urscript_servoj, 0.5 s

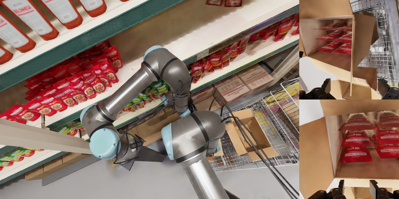R joints 141 -6 106 -174 -120 119, 241 -38 -411, 24 -50 -83, 89 45 -1, 50. L joints 66 -7 99 -185 -127 32, 466 99 -363, -20 -57 -79, 79 38 -47, 87. Camera 79 26 771, 27 37 -89, 45 -86 -23
servoj([2.4641, -0.1067, 1.8481, -3.0327, -2.0903, 2.0757]) # right
rq_move(109) # right
servoj([1.1463, -0.1177, 1.7197, -3.2369, -2.2214, 0.5640]) # left
rq_move(2) # left

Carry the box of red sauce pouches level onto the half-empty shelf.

servoj([2.4863, -0.1149, 1.8401, -2.9987, -2.0966, 2.1160]) # right
rq_move(108) # right
